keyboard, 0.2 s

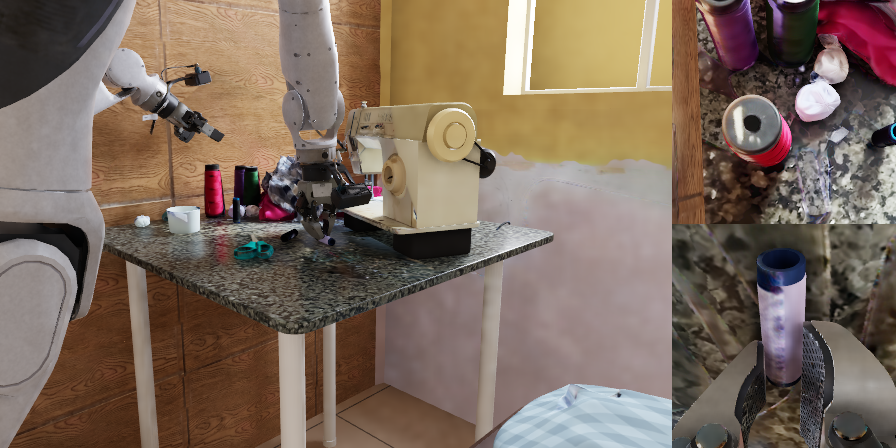R -29 237 1024, 6 100 3, -86 7 -50, 13. L -297 58 1265, 61 59 53, 65 1 -76, 121. Camera 250, 0 20 98, 100 0 0

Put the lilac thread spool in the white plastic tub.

R> d1 r6 x13
